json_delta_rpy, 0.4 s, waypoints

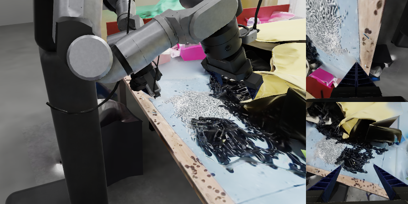R 349 -306 216, 56 17 -81, 28 -96 0, 103. L 244 54 41, 37 19 -91, -93 5 -37, 3. Camera -117 -840 556, 33 80 -50, 93 -38 0

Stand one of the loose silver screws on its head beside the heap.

{"left": {"position": {"x": 15.3, "y": 25.6, "z": 7.0}, "rotation": {"roll": -15.9, "pitch": -12.4, "yaw": 16.4}, "grip": 0.00}}
